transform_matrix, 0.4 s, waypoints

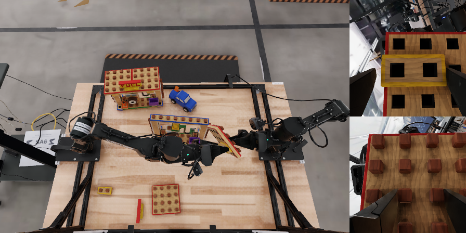R -58 -189 316, -7 99 7, 43 9 -90, 45. L -91 -146 343, 15 -99 -4, 43 10 -89, 70. Camera -296 6 1050, 42 1 -91, 0 -100 -1
right matrix: 0.899 0.431 -0.073 -0.058 0.036 0.093 0.995 -0.189 0.435 -0.898 0.069 0.316; gripper: 0.045
left matrix: -0.889 0.434 0.148 -0.091 -0.113 0.105 -0.988 -0.146 -0.445 -0.895 -0.044 0.343; gripper: 0.070

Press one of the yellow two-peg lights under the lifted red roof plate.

right matrix: 0.902 0.426 -0.068 -0.056 0.026 0.104 0.994 -0.191 0.431 -0.899 0.083 0.320; gripper: 0.031
left matrix: -0.889 0.434 0.146 -0.093 -0.112 0.103 -0.988 -0.128 -0.444 -0.895 -0.043 0.345
